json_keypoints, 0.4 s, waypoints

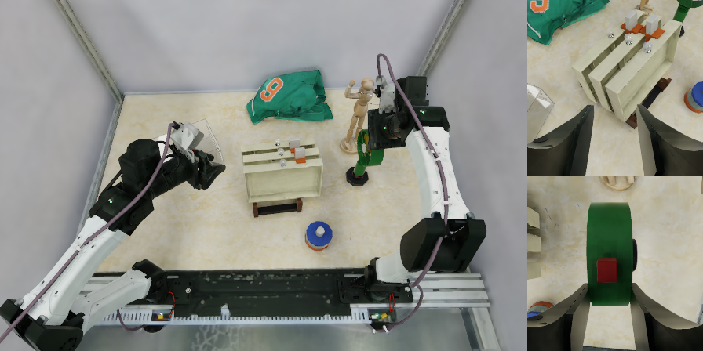R 344 -313 228, 55 7 -83, 11 -99 -1, 36. L 250 112 301, 67 -69 -27, -70 -71 8, 39. Camera -165 -23 952, 50 2 -87, 0 -100 -3
{"right": {"points": [278.4, -321.2, 328.2, 341.4, -285.4, 228.6, 347.5, -341.1, 228.2]}, "left": {"points": [169.3, 194.6, 332.7, 229.0, 90.5, 302.9, 270.5, 132.6, 298.2]}}

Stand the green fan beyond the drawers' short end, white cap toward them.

{"right": {"points": [273.7, -320.3, 308.8, 342.8, -303.7, 211.6, 344.9, -323.6, 211.7]}, "left": {"points": [169.3, 194.6, 332.7, 228.5, 90.1, 302.8, 270.9, 133.0, 297.9]}}
